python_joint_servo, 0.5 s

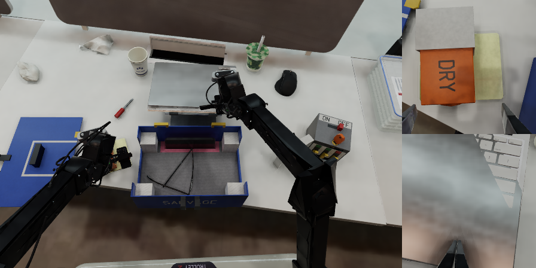R joints 23 121 104 -34 9 11, 529 -110 131, 64 10 -76, 15 -99 0, 0. L joints -16 83 56 -35 -18 -29, 345 257 88, 50 15 -85, 30 -96 0, 85. Camera 4 8 850, 49 -5 -87, -4 -100 4
right.servo_j([0.404, 2.110, 1.819, -0.590, 0.157, 0.199])
right.gripper.move(0.000)
left.servo_j([-0.272, 1.451, 0.971, -0.603, -0.307, -0.502])
left.gripper.move(0.085)

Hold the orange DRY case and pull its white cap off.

left.servo_j([-0.224, 1.447, 0.944, -0.558, -0.298, -0.476])
left.gripper.move(0.086)
